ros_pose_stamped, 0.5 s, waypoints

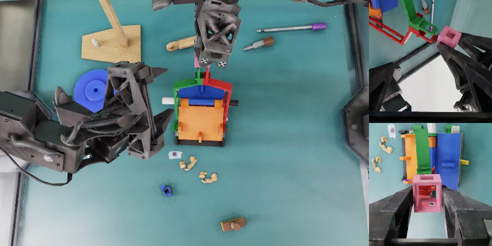R 104 -17 226, -27 27 -93, 96 -4 -29, 25. L 17 53 268, 60 -47 -64, 76 9 64, 70. Camera -156 -7 792, 22 4 -97, 0 -100 -5
right_pose: {position: {x: 0.1040, y: -0.0168, z: 0.2255}, orientation: {x: -0.720, y: -0.666, z: 0.009, w: 0.193}}
right_gripper: {position: 0.0249}
left_pose: {position: {x: 0.0174, y: 0.0525, z: 0.2682}, orientation: {x: 0.670, y: 0.611, z: 0.070, w: 0.416}}
left_gripper: {position: 0.0699}

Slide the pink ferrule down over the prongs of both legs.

right_pose: {position: {x: 0.1000, y: -0.0188, z: 0.2215}, orientation: {x: -0.718, y: -0.669, z: 0.010, w: 0.190}}
right_gripper: {position: 0.0000}
left_pose: {position: {x: 0.0168, y: 0.0523, z: 0.2676}, orientation: {x: 0.670, y: 0.611, z: 0.068, w: 0.416}}
left_gripper: {position: 0.0697}
